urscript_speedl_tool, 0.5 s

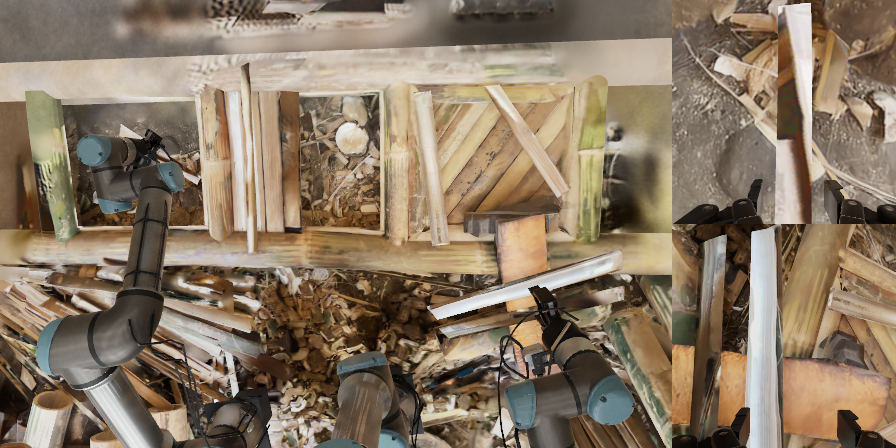R 269 1151 -287, -18 94 31, -29 -35 89, 72. L -769 1431 55, -1 100 1, -54 0 -84, 53. Camera 1446, -15 98 -10, 99 15 0

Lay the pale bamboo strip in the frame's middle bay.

speedl(in_tool([0.000, 0.000, 0.000, 0.00, 0.00, 0.00]), a=5) # right
rq_move(45) # right
speedl(in_tool([0.000, 0.000, -0.002, 0.00, 0.00, 0.00]), a=5) # left
rq_move(101) # left
